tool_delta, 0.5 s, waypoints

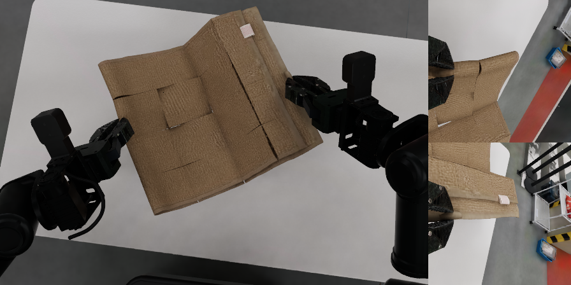R 158 1074 330, -45 67 60, 89 31 32, 10. L -185 1068 242, 22 72 66, 91 -40 13, 10. Camera 1312, 0 98 19, 100 0 0

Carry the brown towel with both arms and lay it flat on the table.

R368354450465517536490 L527393482471479538490
